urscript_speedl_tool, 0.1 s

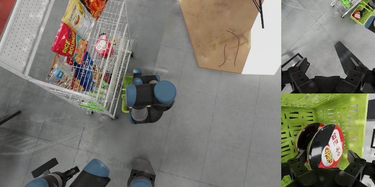R -58 2029 384, -12 68 -72, -11 -73 -67, 85. L -318 1001 -152, 0 100 0, 84 0 54, 85. Camera 1297, 0 98 21, 100 0 0

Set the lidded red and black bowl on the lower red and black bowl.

speedl(in_tool([0.002, 0.008, 0.009, 0.00, 0.00, 0.00]), a=5) # right
rq_move(0) # right
speedl(in_tool([0.000, 0.000, 0.000, 0.00, 0.00, 0.00]), a=5) # left
rq_move(0) # left
